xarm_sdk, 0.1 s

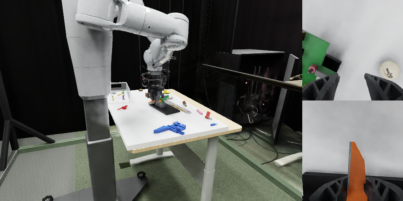R 321 102 64, 1 1 -100, -26 96 1, 23. L 434 259 108, -10 -13 -99, 81 57 -15, 33. Camera -75 -883 422, 33 89 -32, 94 -35 0
right.set_servo_cartesian([320.9, 102.1, 63.9, 179.7, 0.5, -164.7])
right.set_gripper_position(246)
left.set_servo_cartesian([434.4, 259.5, 107.7, -171.2, 2.8, 125.7])
left.set_gripper_position(352)

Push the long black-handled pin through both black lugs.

right.set_servo_cartesian([320.7, 102.2, 63.9, 179.7, 0.5, -164.7])
right.set_gripper_position(0)
left.set_servo_cartesian([440.0, 297.9, 98.9, -178.2, 2.3, 109.3])
left.set_gripper_position(334)
